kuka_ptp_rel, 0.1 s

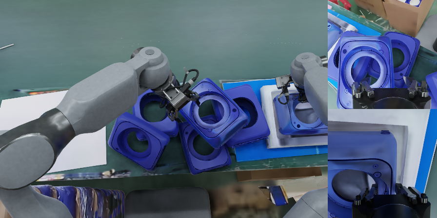R joints -121 -50 44 65 27 -7 -58, 536 -582 39, -1 -42 -91, 100 1 -1, 34. L joints 110 77 -79 -84 -62 -17 59, 441 -91 198, -16 -41 -90, -58 78 -25, 74. Camera 182 14 1045, 32 -2 -95, -5 -100 0

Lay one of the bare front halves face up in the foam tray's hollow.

R: PTP_REL {A1 -0.07, A2 -0.01, A3 0.01, A4 0.04, A5 0.00, A6 -0.10, A7 0.05}
R: GRIP(0.0)
L: GRIP(73.6)
